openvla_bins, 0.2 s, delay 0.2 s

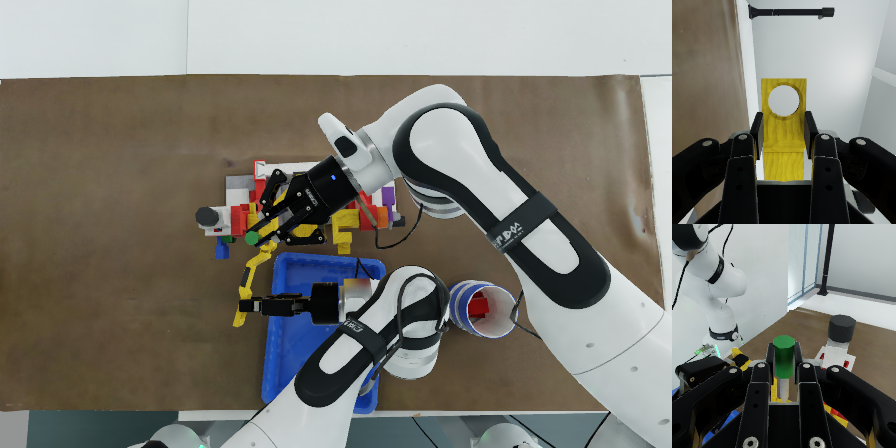R -117 17 555, -82 55 11, -54 -83 10, 19. L -156 143 651, -100 1 0, -1 -12 -99, 36. Camera 858, 0 -12 -99

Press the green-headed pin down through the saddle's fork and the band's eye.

128 128 128 128 128 128 0 128 128 128 128 128 128 1
